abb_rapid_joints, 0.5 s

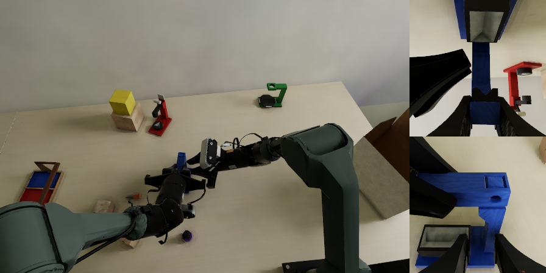R joints 16 132 -59 -79 -54 26, 355 -21 51, 15 87 -48, 99 -17 1, 27. L joints -60 114 -52 99 40 43, 325 11 100, 80 -12 -58, 17 99 3, 22. Camera 4 -34 723, 57 -5 -82, -9 -100 0
T_ROB_R: MoveAbsJ [15.6,132.4,-59.2,-78.8,-53.8,25.8], vmax, fine, tool0;
T_ROB_R: g_MoveTo 27.2;
T_ROB_L: MoveAbsJ [-59.9,113.8,-51.7,98.8,39.5,43.0], vmax, fine, tool0;
T_ROB_L: g_MoveTo 21.7;

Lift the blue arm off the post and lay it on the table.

T_ROB_R: g_MoveTo 28.1;
T_ROB_L: MoveAbsJ [-59.9,113.5,-51.8,99.1,39.2,42.7], vmax, fine, tool0;
T_ROB_L: g_MoveTo 7.8;
